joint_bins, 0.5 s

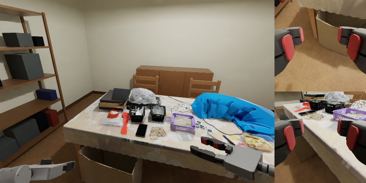R joints 146 -30 -6 65 30 36 -137, 773 -393 86, 76 59 -28, 62 -79 0, 106. L joints -97 -115 91 -124 23 82 11, 692 445 3, 72 5 -69, 2 -100 -5, 106. Torso joints 486. Base. Head 0 21. Camera 122 -1 696, 93 0 -36, 0 -100 1

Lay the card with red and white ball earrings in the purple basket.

128 128 128 128 128 128 128 255 128 128 128 128 128 128 128 255 128 148 125 138 128 128
